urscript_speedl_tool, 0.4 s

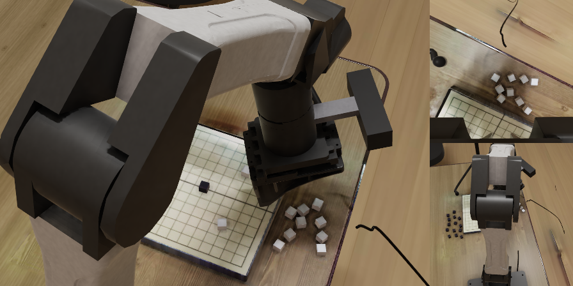R 56 639 413, 20 98 -4, 9 -6 -99, 24. Camera 697, 0 80 60, 100 0 0

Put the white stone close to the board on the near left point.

speedl(in_tool([0.024, 0.089, 0.042, 0.35, 0.08, -1.07]), a=5)
rq_move(171)
